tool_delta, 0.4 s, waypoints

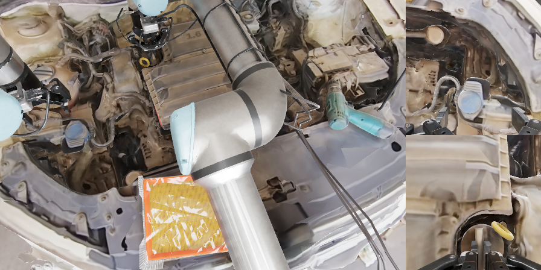R -167 668 724, 0 100 -2, -94 0 -34, 10. L -386 597 413, 3 100 6, -91 5 -41, 86. Camera 761, 0 86 52, 100 0 0

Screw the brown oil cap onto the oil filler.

R499500507498499500490 L500500500500500500501
